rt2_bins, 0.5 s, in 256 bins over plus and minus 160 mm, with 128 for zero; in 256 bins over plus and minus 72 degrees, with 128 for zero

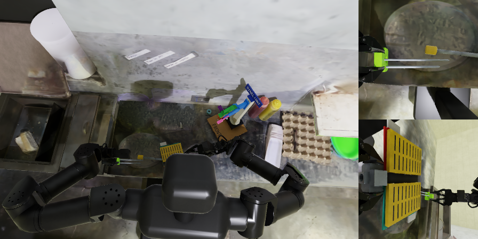R 231 -14 147, -32 85 -42, 94 32 -7, 48. L 201 377 106, 1 -13 -99, -100 -8 0, 24. Camera 37 29 1284, 34 2 -94, 8 -100 1

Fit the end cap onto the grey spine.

0 133 120 128 128 125 121 247 141 111 137 127 127 124 255
